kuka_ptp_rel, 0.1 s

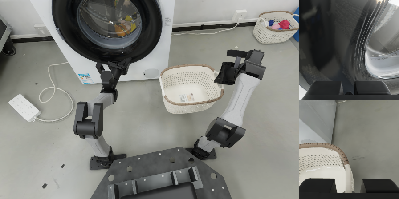R joints -34 83 99 -74 -33 -20, 287 -348 285, 68 20 -71, 2 -97 -26, 8. L joints -9 99 55 57 13 -85, 484 86 287, 90 -38 21, -24 -5 97, 0. Camera -180 18 950, 51 -3 -86, -8 -100 -2

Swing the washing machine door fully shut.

R: GRIP(0.0)
L: PTP_REL {A1 0.00, A2 0.04, A3 -0.03, A4 0.08, A5 0.01, A6 -0.03}
